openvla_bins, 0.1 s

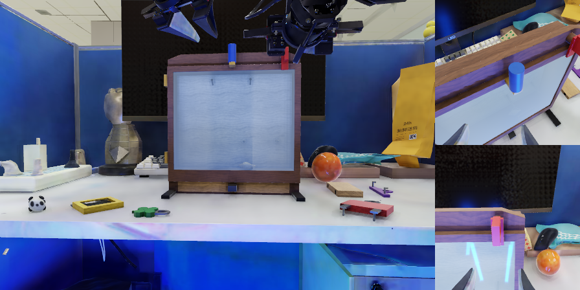R 132 -170 488, 9 -3 100, 100 -1 -9, 30. L -24 -202 509, 50 42 76, 83 2 -56, 38. Camera 124, 0 -100 -3

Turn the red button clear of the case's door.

127 128 128 128 128 128 86 128 128 128 128 128 128 109
